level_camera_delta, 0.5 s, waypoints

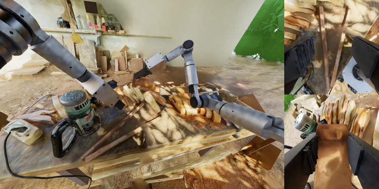R -7 231 480, -80 59 -6, 34 54 77, 37. L -92 259 284, 33 86 38, 75 1 -67, 58. Base. Head -10 37. Camera 510, 4 60 80, 100 -7 0

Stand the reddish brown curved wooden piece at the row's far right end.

R483544675519549491489 L500500500500500500499 E501499
